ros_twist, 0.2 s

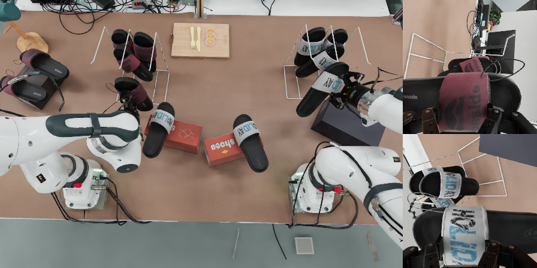R 328 -532 308, 75 20 -63, -66 31 -69, 59. L 297 288 243, 94 17 -31, 29 11 95, 67. Camera -167 -11 1108, 33 0 -95, 1 -100 1

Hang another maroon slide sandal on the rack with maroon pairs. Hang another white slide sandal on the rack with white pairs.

right_twist: {linear: {x: 0.010, y: 0.022, z: -0.080}, angular: {x: -0.47, y: 0.15, z: 0.45}}
right_gripper: {position: 0.019}
left_twist: {linear: {x: 0.072, y: -0.037, z: -0.029}, angular: {x: 0.17, y: 0.32, z: -0.31}}
left_gripper: {position: 0.028}
